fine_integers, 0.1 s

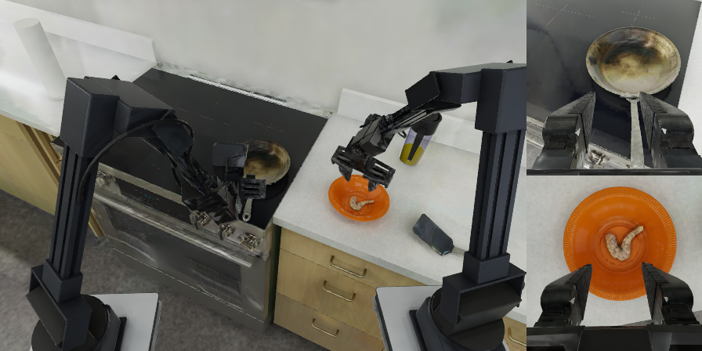R 410 -256 112, 31 -25 -92, -62 -79 0, 55. L 400 60 161, 89 -8 -45, -9 -100 -1, 47. Camera -199 24 795, 68 -3 -73, -3 -100 1
41040,-25553,11250,27875,-9619,5760,5520,39985,6014,16057,26349,-1313,16260,4667

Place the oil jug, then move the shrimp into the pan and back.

41022,-25566,11247,27878,-9620,5753,5584,40199,4744,16571,26084,-1555,16295,4566
